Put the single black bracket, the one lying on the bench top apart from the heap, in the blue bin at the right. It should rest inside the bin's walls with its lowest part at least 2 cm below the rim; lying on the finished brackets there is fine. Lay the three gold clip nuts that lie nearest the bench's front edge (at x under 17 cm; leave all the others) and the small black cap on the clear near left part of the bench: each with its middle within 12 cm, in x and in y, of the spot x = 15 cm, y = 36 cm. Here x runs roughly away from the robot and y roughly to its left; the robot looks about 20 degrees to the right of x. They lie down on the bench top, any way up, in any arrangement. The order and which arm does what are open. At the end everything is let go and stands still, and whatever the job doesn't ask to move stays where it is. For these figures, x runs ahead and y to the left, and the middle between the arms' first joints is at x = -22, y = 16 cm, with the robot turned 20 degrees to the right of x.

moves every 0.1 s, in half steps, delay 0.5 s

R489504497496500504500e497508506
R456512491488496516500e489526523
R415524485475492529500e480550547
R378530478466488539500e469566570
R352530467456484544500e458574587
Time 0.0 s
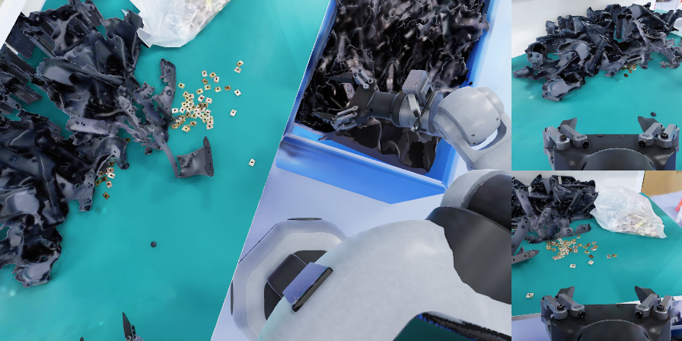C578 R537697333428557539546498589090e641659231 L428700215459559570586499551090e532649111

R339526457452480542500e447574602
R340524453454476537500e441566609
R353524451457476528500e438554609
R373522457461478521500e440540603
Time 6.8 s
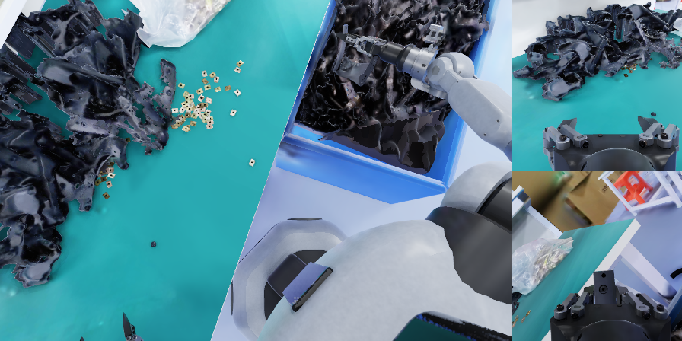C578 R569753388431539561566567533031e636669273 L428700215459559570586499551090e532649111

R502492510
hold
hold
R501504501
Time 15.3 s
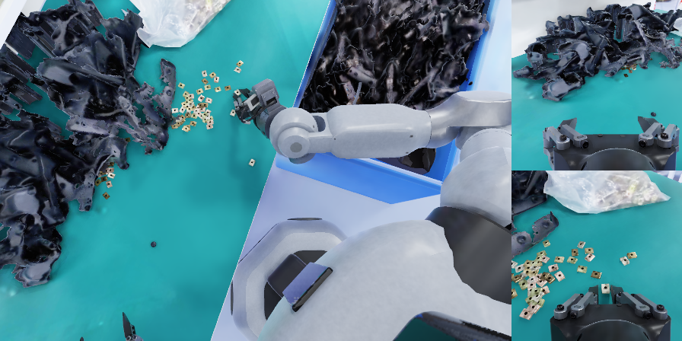C578 R490731349459569560583501555010e611673306 L428700215459559570586499551090e532649111

R506508500
R506508500
R504508498
R504506498
R504458498
R504408498
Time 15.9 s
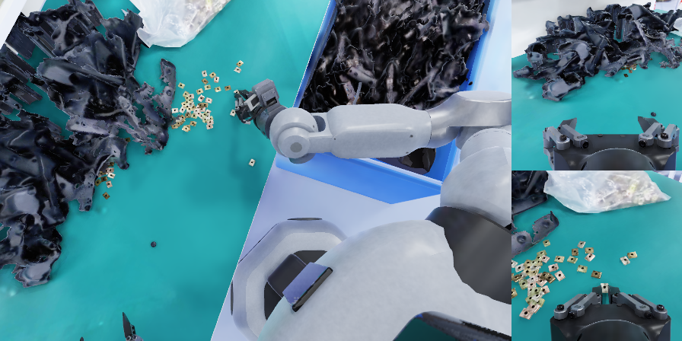C578 R490731350459569560583500556010e611673307 L428700215459559570586499551090e532649111

R492418506
R490462504503500506492
R499494501
R497496500
R497496500
R499496501
R499494501
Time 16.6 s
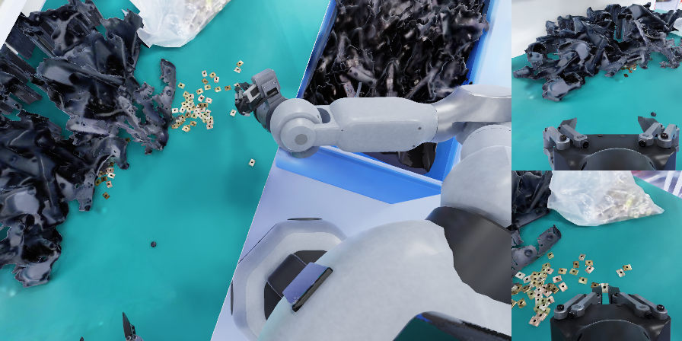C578 R491721349460570560583500555010e610671308 L428700215459559570586499551090e532649111

R499494501
R499496501
R499496501
R499496501
R499494501
R499494501
R499496501
R499496501
R499496501
R499496501
R499496501
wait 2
R487500490499496501491e496502502
R452504466497486506491e482506505
R406506427497472509491e461514509
R367508387497458511491e440520514
R343504348496448516491e424520519
R337500312498438514491e410516522
R344496280500428514491e399510525
R368494261503424511491e393500525
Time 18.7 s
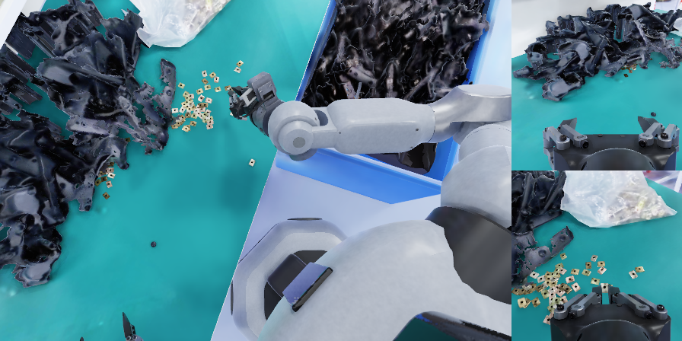C578 R480720342451568555577504564010e606673309 L428700215459559570586499551090e532649111

R405502252506422508491e389492527
R439508257510422507491e390482525
R478522283514428502491e397476521
R505530317516436498491e408472518
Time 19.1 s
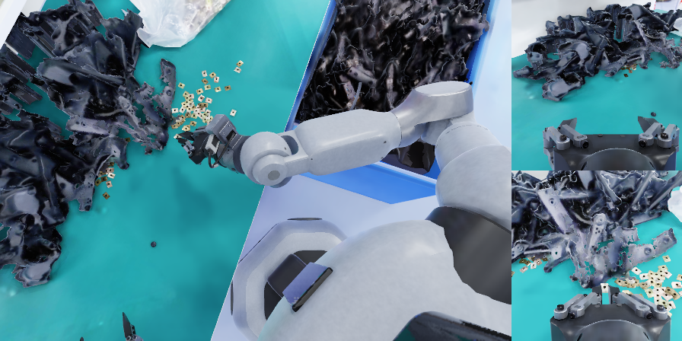C578 R447719304425561525540513591010e589675313 L428700215459559570586499551090e532649111

R523538357515446495491e424472513
R524534405514460497491e444476510
R520526450510476498491e468484508
R508514486504490498491e487492505
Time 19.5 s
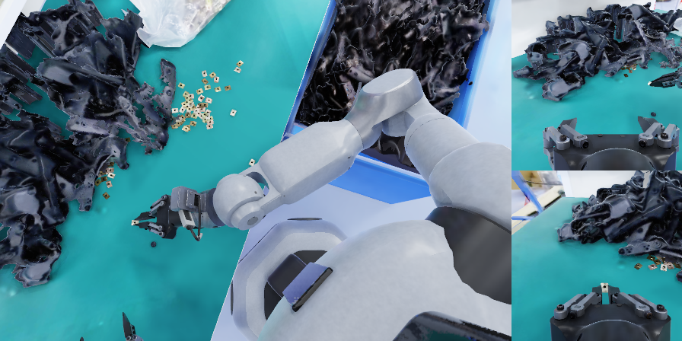C578 R432719253419556483485508599010e568673318 L428700215459559570586499551090e532649111

R500506500
R497502503
hold
hold
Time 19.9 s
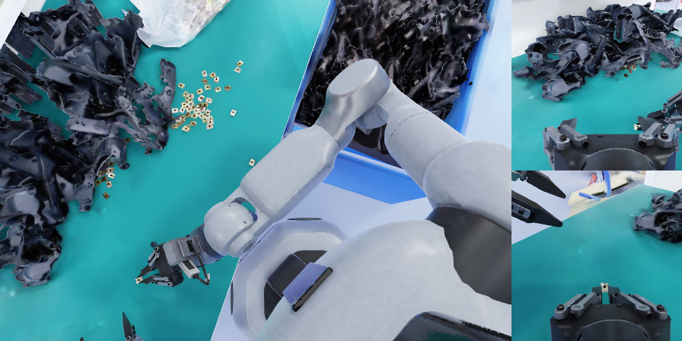C578 R437725231428559464456500590010e556670320 L428700215459559570586499551090e532649111

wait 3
R500516500
R500532500
R504532498499500499519
R504522498499500499519e490490504
R501460499500500500516e484472520
R500404500501500501505
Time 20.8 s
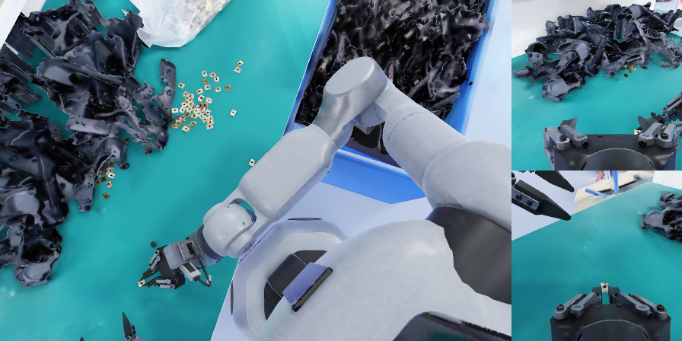C578 R437726231428560464455500589010e555669320 L428700215459559570586499551090e532649111

R498420493
R501472496e495488509
R504502501e496492504
hold
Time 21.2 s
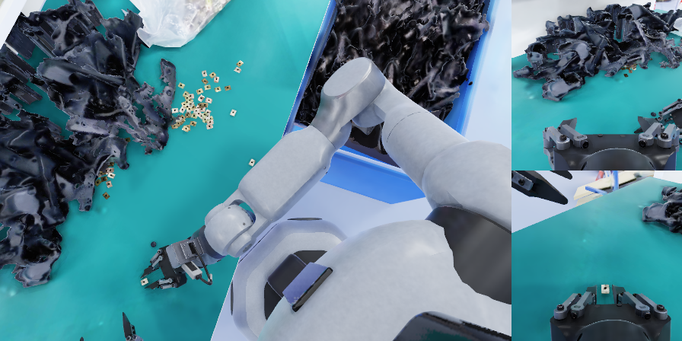C578 R437729231429561465456500590027e553668321 L428700215459559570586499551090e532649111

hold
hold
hold
hold
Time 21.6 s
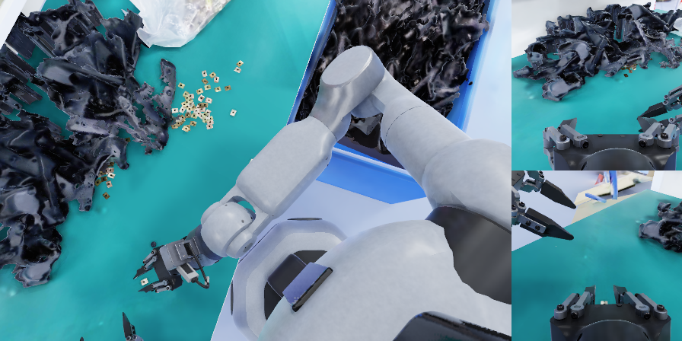C578 R437719231428560464455500589027e552664323 L428700215459559570586499551090e532649111

R502500516497506497500e511502503
R506502561493522496500e543506507
R513506623488542492500e582508512
R536514677487556488500e619506514
R563518718488568486500e643496512
R602526741491574483500e657480506
R636524740494574480500e660464500
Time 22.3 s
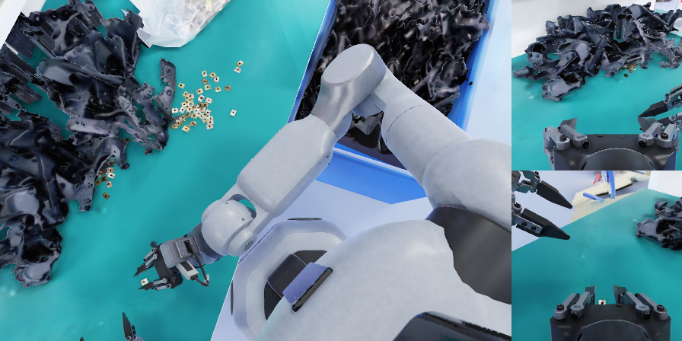C578 R437719236426560468462502592027e558664324 L428700215459559570586499551090e532649111

R663518726499570477500e650448493
R670506695505562477500e630438491
R657496654508550480500e604438489
R624490607507536484500e576446490
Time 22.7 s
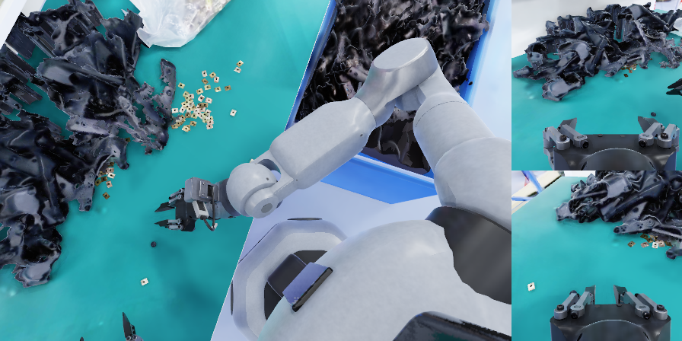C578 R450723280425567499510512599027e583662326 L428700215459559570586499551090e532649111

R576490559503520491500e545464493
R527494521501508499500e517486497
R504500501
R500502497
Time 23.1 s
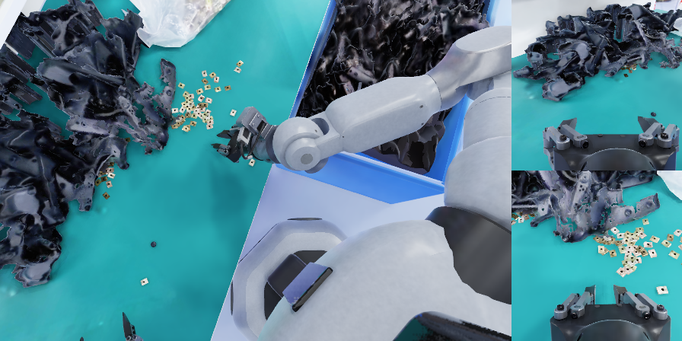C578 R485726323445577532555504584027e608652326 L428700215459559570586499551090e532649111

hold
hold
R479516513500488500500
R458532529500476500500
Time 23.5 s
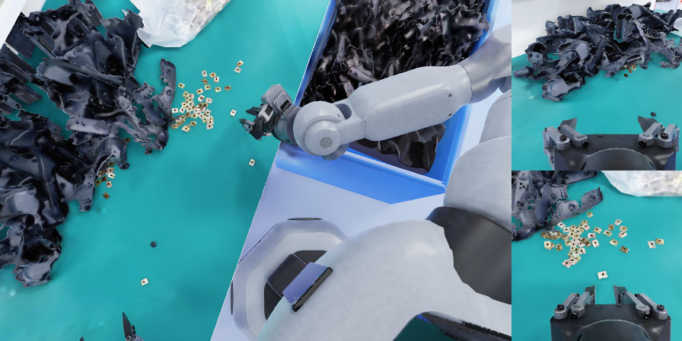C578 R494725331451578539563500578027e616646325 L428700215459559570586499551090e532649111

R461534543501478499500
R484524529501490499500
R499518513
R500512500499500499473
R501508499499500499473e493492507
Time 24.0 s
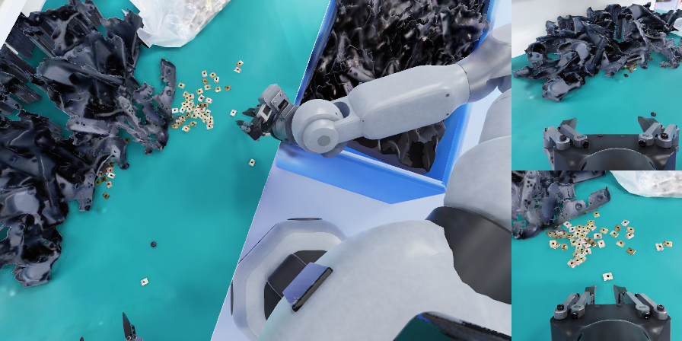C578 R490728332447578533555501584027e615646325 L428700215459559570586499551090e532649111

R503504500500500500483e496490507
R503504503501500499486
R503454503501500499486
R501406501501500499486
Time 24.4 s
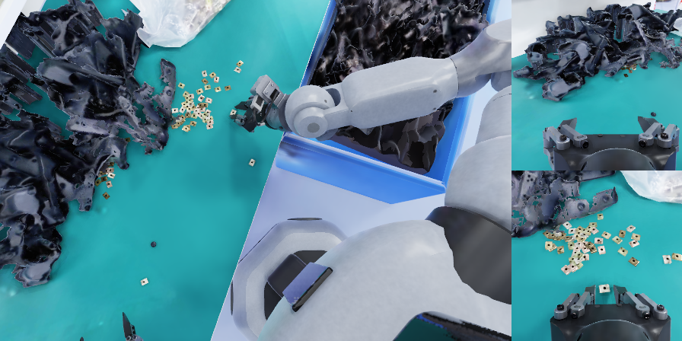C578 R487731336446578531551501586017e613646326 L428700215459559570586499551090e532649111

R493422502
R493472499
hold
hold
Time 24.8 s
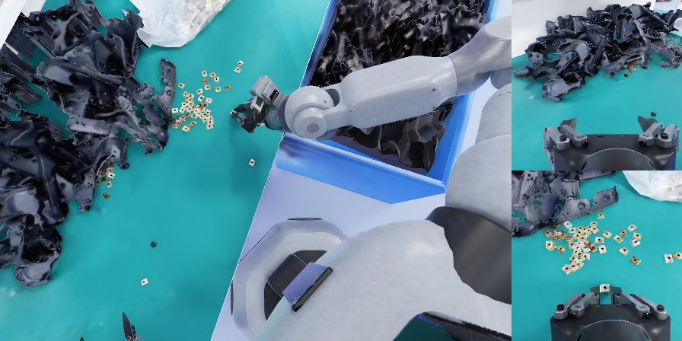C578 R489729335448579531551500586015e613645327 L428700215459559570586499551090e532649111

hold
R490504488499496501490e493504502
R455512446494484506490e472520506
R409522389493468510490e441542510
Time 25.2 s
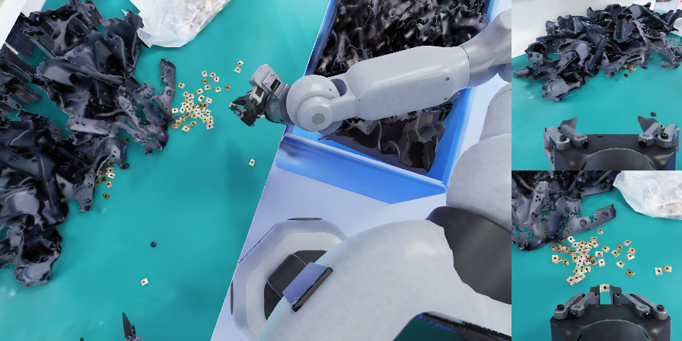C578 R487720335446578531550500586015e612643329 L428700215459559570586499551090e532649111

R380526330493454516490e410558514
R370522280493442519490e386558513
R380514243495432520490e367554509
R404506224498424520490e356542504
R444506226503422517490e353528498
R480508249507424515490e360514491
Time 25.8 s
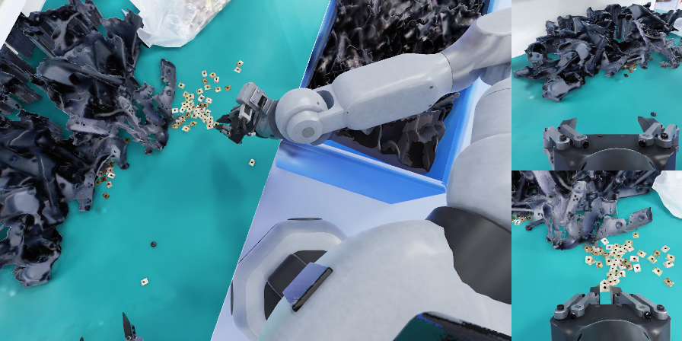C578 R471723314435575516531507595015e602649330 L428700215459559570586499551090e532649111

R509512288509432514490e379504487
R523514348510450510490e408496487
R522512413507470504490e443496490
R508506469501488501490e477496498
